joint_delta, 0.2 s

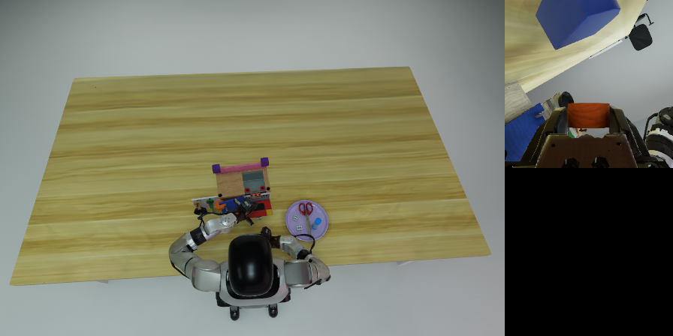R joints -8 -34 51 18 47 -10 49, 177 8 81, 16 97 -16, -85 22 48, 35. L joints -37 44 -49 -26 -61 35 16, 297 -25 200, 59 -69 -42, 76 65 0, 0. Camera -110 -7 1299, 46 -1 -89, -4 -100 -1

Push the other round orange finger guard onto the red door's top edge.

R554476427506691556558465
